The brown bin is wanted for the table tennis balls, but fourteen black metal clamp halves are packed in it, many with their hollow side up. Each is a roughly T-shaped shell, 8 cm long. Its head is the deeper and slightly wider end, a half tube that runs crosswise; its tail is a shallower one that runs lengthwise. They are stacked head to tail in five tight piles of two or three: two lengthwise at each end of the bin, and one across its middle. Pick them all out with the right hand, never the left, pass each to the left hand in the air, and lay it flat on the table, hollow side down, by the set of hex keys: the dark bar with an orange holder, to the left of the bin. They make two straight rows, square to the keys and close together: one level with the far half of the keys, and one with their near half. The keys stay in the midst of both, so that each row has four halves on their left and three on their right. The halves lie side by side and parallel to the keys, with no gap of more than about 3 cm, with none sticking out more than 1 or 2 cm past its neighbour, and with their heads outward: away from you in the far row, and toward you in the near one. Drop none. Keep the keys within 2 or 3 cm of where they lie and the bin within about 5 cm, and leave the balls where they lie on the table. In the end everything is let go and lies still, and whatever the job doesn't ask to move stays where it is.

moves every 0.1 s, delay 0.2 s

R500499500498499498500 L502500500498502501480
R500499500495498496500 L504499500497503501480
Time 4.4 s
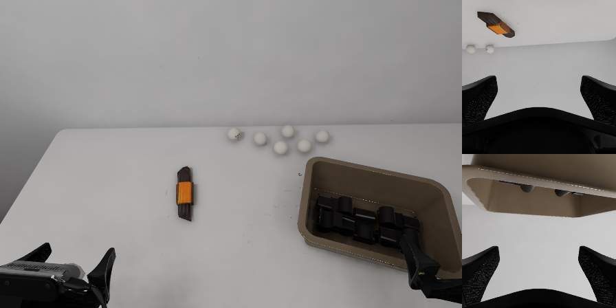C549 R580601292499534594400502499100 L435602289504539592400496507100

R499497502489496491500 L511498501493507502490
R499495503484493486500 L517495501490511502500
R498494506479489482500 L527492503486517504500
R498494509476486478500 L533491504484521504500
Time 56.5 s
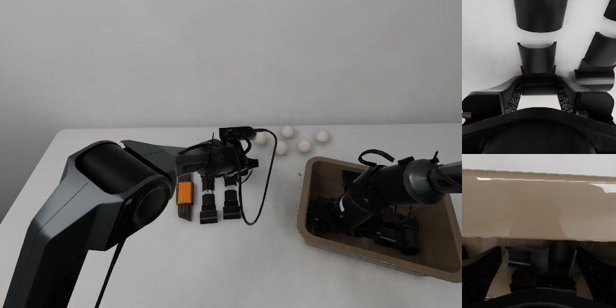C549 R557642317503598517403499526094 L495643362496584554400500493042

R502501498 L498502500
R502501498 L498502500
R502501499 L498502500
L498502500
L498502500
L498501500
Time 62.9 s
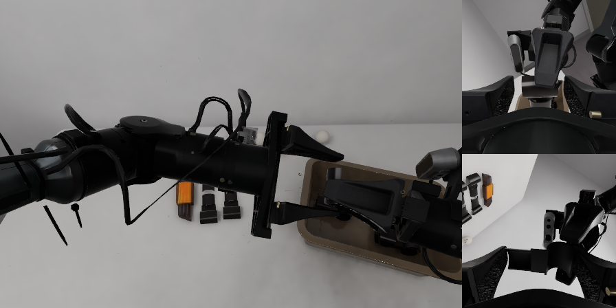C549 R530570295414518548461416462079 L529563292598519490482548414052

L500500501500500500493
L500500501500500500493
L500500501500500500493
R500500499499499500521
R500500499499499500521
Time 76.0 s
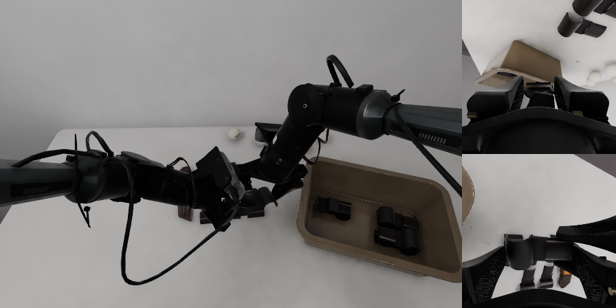C549 R509612319467594492410466474087 L504611316576562517468514594036

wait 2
R503496501 L496505498
R507492503 L492510496
R519491509501504498500 L496513494494500500490
R531490513502508496500 L501516494488500501490
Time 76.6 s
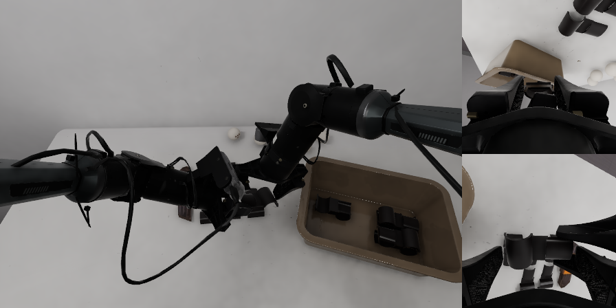C549 R509612319467594492410466474092 L504611315576562517469513594036

R548499517504516493500 L509514496481500504490
R561510518505522490500 L514512498477500506490
R569517516506525488500 L515511500476498510490
R570519515507526488500 L514513500476496513490
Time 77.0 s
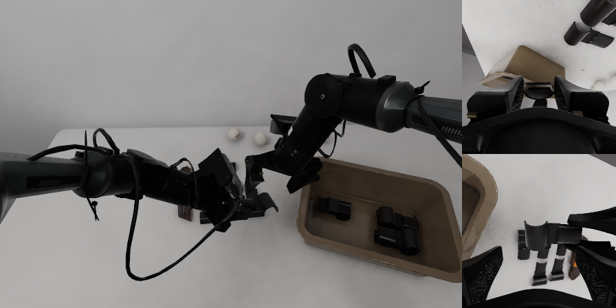C549 R519610322470595496407469482092 L505614315576565509469524592036

R570517511508526489508 L509515504478493517490
R570516507509526490508 L506517507480491519490
R563513503508523491500 L502517512483488521490
R556511500508520492500 L500517515486485522490
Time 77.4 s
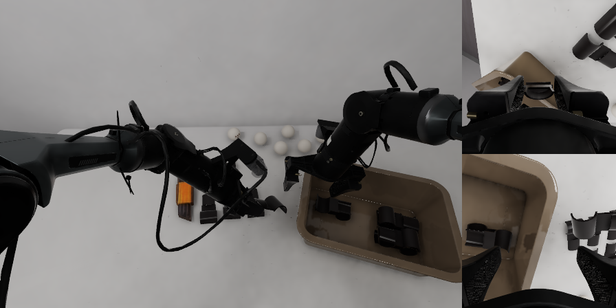C549 R541616326483598508402482507097 L510616317566575495461540583036

R540507500506514494500 L498516520490482523490
R528504500505509496500 L497514524493479523490
R516501501504505498500 L496512529497475522490
R509500501503503499500 L495509533500473521490
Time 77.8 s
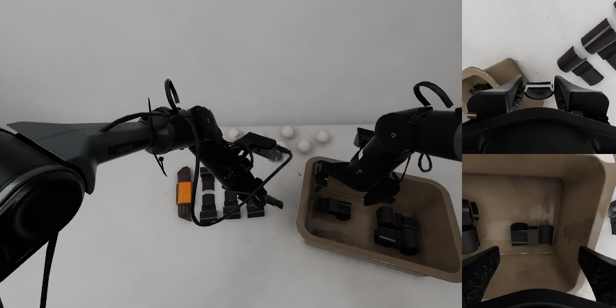C549 R556620325493598516404489526099 L510619321550586492442540571036

R506500501 L495506538504470520490
R505499501 L496502541507468518490
R505499501 L497497542511467515490
R505499501 L498494543514466512490
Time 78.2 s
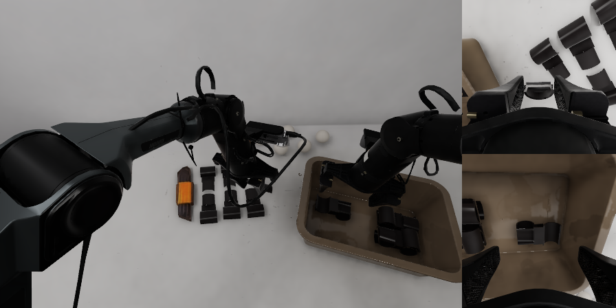C549 R559620325495598518405490528099 L509621333526597504414521547036

R504500501 L499489543517466508490
L500486542518466506490
L501501534516474503490
L501517525513481501490
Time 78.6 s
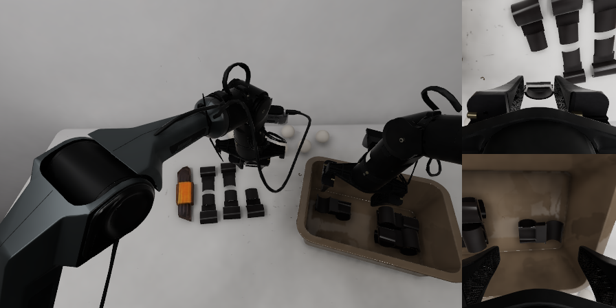C549 R560620325495598519405490529099 L509618347507597524401503514036

L501526514508490500490
L503527508504496500490
L504519504
L504511503
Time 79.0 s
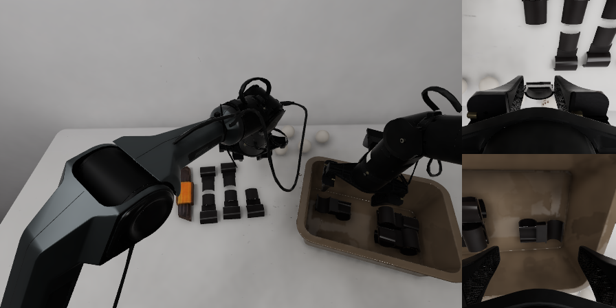C549 R561620325496598519405490529099 L508620354497593536400500493036

L504506502
L504504502
L504504502
L504503502
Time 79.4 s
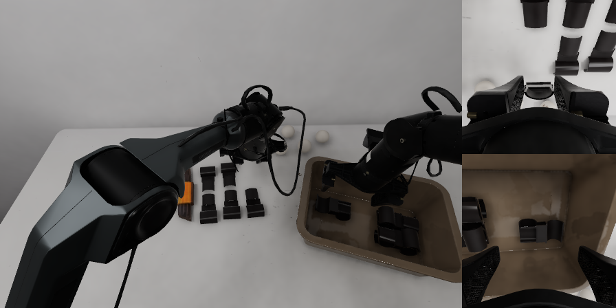C549 R561620325496598519405490529099 L508624354496593536400499491036

L504503502
L502503501
L501502501
hold
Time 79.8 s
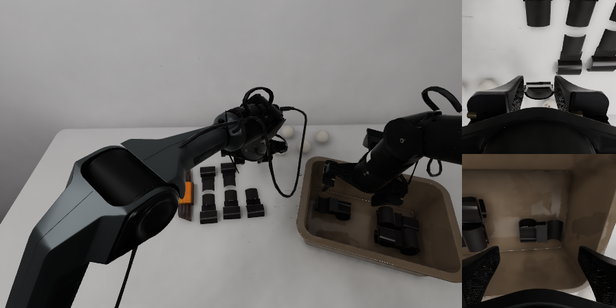C549 R561620325496598519405490529099 L509625354497593538400500492036

hold
hold
hold
hold
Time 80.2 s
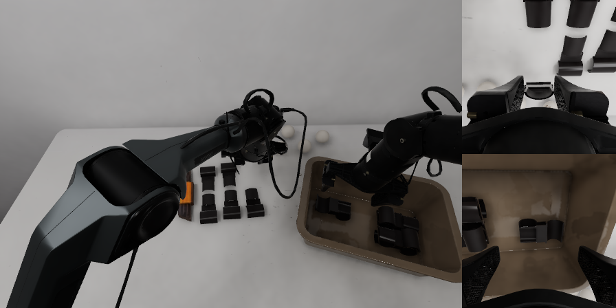C549 R561620325496598519405490529099 L509625354497593537400500492036

R499506501 L500505502501500500505
R498513503500499499500 L500512503
R497529506 L500521503
R496544508498498498500 L500529502
R496546508 L499529495
R496540507 L500526490
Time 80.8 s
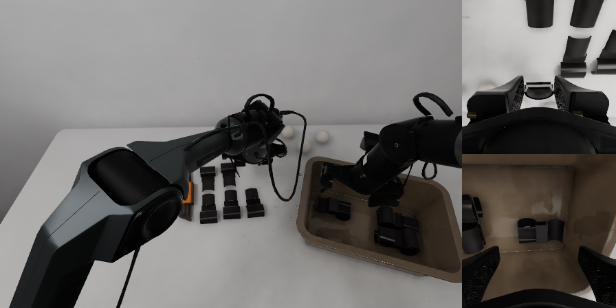C549 R561623327496598520405490529099 L509628355497592539400500492036

R496529505 L501523488
R497521503 L501528487
R497513500 L501532487
R498508499 L500532488497500500500
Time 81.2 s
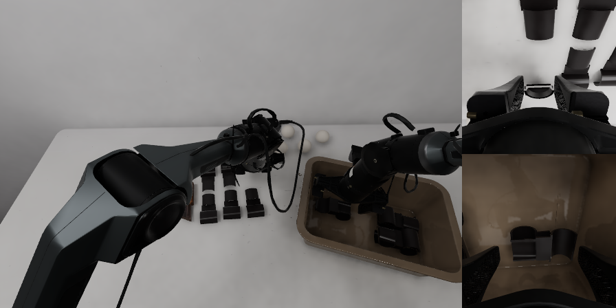C549 R560636329497598519405491529099 L509634354497591540400500492036

R498505498 L499527491497500500500
R498504498 L497522493497500501500
R498504498 L496516494497500501500
R498504497 L496513495497499501500
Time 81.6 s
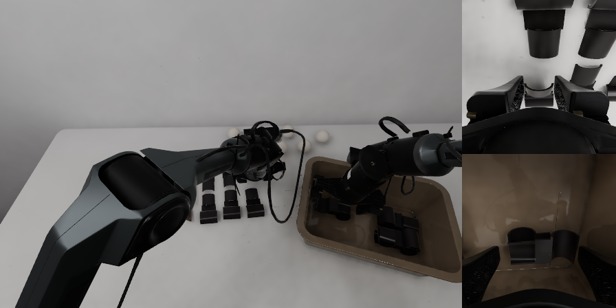C549 R560638330497598520405491529099 L510639352499591541400502493036

R498503498 L495512496497499501500
R499502499 L495511496497499501500
L496510495
L497508496
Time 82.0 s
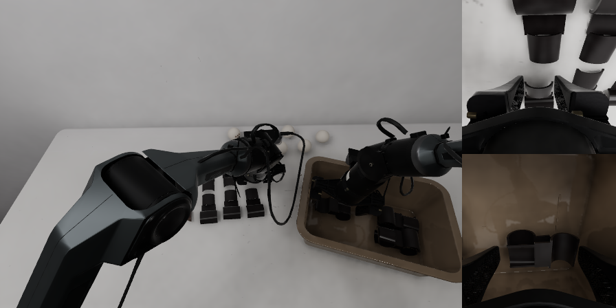C549 R560639329497598519404492528099 L510641352499592540400502493036

L497506496
L497504497
L498502497
L498500498
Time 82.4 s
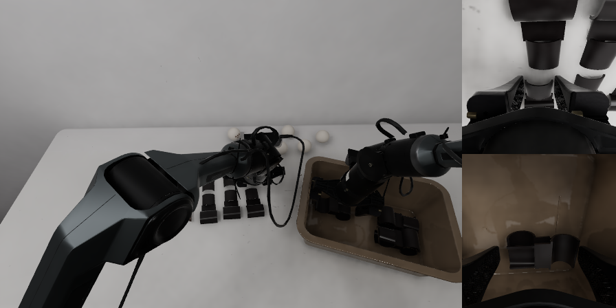C549 R560639329497598519404492528099 L510643351498592539400501493036

hold
hold
L500498501
L500498501
